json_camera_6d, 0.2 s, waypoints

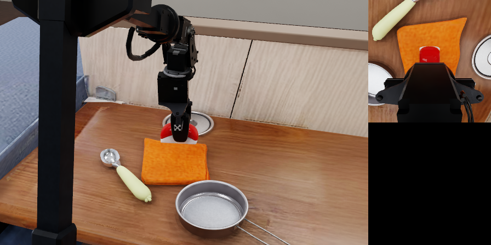R -5 12 667, 1 87 50, 9 -50 86, 30. Camera 419, 0 -87 -50
{"arm": {"position": [-0.005, 0.012, 0.667], "rotation": [-0.996, -0.040, 0.079, 0.089, -0.499, 0.862], "gripper": 0.030}}

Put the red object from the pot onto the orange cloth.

{"arm": {"position": [-0.010, 0.020, 0.687], "rotation": [-0.991, -0.060, 0.116, 0.131, -0.494, 0.860], "gripper": 0.023}}
